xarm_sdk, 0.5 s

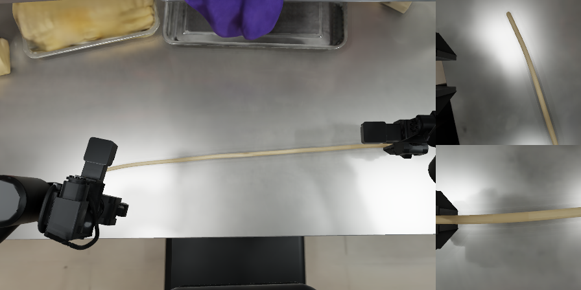R 354 -398 20, 0 1 -100, 100 -1 0, 10. L 194 266 145, 1 0 -100, -20 -98 0, 31. Camera 193 2 917, 18 4 -98, 0 -100 -4
right.set_servo_cartesian([353.8, -398.4, 20.3, 179.8, -0.6, 89.3])
right.set_gripper_position(81)
left.set_servo_cartesian([194.4, 265.9, 144.9, 179.9, -0.4, -11.7])
left.set_gripper_position(248)

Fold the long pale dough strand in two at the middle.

right.set_servo_cartesian([329.2, -426.2, 29.1, 179.5, -0.3, 78.5])
right.set_gripper_position(65)
left.set_servo_cartesian([194.4, 265.9, 145.1, 179.9, -0.4, -11.8])
left.set_gripper_position(237)
